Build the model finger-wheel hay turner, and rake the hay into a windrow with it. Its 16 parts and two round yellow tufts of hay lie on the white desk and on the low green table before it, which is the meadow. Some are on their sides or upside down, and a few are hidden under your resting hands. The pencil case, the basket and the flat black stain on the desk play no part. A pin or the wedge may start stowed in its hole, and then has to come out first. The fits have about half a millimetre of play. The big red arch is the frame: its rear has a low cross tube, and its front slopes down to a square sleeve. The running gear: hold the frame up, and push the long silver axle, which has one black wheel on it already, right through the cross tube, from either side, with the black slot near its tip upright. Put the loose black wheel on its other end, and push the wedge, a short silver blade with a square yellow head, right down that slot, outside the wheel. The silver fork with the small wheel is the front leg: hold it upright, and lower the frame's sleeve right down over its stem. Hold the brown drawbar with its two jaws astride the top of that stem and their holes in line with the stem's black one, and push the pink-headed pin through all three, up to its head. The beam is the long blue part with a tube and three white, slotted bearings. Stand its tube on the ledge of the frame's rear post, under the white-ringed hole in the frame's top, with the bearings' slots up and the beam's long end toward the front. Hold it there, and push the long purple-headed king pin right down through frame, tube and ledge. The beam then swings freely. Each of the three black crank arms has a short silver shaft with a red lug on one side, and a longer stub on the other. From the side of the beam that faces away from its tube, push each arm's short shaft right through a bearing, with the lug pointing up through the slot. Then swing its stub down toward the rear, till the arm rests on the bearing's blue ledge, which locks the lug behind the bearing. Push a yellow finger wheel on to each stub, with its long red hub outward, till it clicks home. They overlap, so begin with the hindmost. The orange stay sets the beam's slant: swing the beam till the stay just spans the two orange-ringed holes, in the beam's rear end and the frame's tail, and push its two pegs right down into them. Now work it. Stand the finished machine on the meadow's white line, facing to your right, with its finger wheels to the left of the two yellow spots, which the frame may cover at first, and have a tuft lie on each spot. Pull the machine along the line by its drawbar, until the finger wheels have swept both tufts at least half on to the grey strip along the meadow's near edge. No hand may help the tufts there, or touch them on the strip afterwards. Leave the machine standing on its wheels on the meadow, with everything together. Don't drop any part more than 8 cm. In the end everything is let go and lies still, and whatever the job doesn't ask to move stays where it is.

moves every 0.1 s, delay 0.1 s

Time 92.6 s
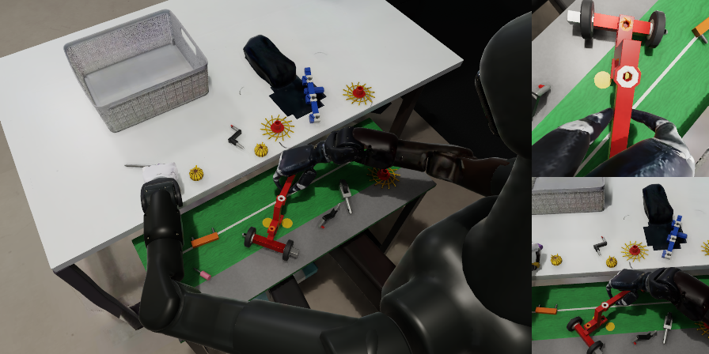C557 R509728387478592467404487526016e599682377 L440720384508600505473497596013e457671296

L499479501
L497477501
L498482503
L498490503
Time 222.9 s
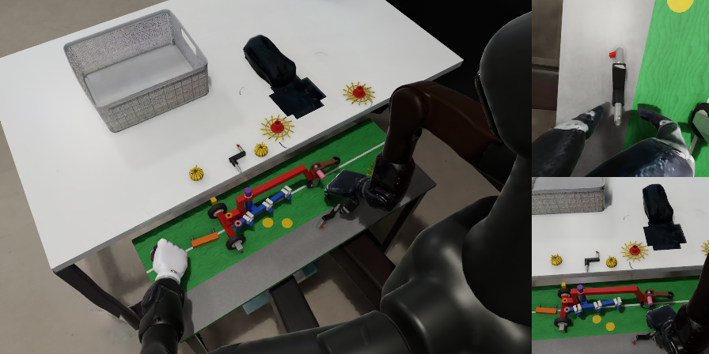C557 R544743384493600493433500574036e569643384 L432753345455588514531500595013e455677268

L500501499499500500490
L500502499499500500490
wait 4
L500493500
L500485500
L500479501
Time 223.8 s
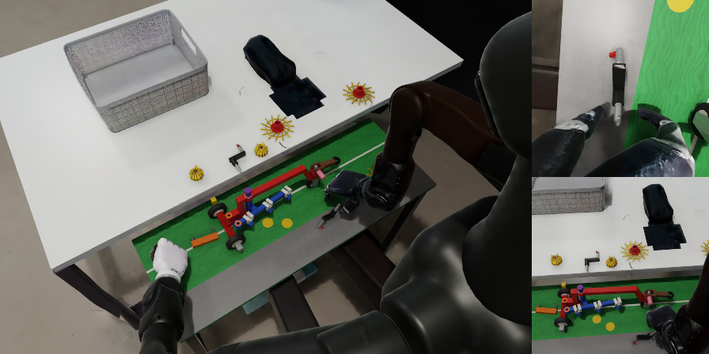C557 R544743384493600493433500574036e569643384 L433752345455589513531502595013e455676267

L497477501
L497484501
L497490502
L498494503
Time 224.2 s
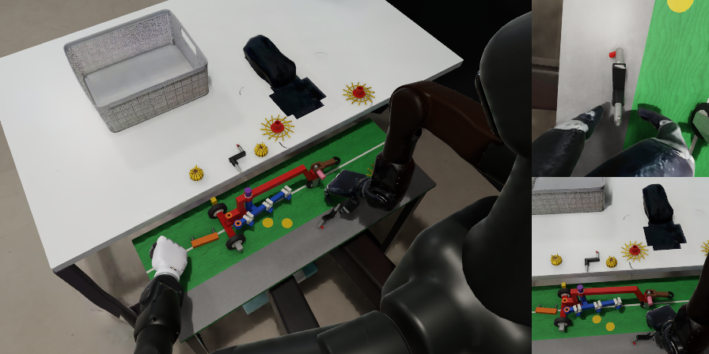C557 R544743384493600493433500574036e569643384 L433747344456589512531503595013e453672265

L499495503
L498495503
L498495503
L498496502
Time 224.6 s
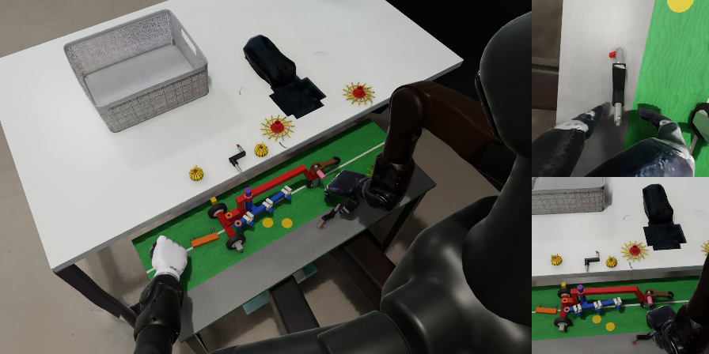C557 R544743384493600493433500574036e569643384 L433747344456589512531502595013e453672265

L499498502
hold
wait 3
L511496493
L521492486501501500490
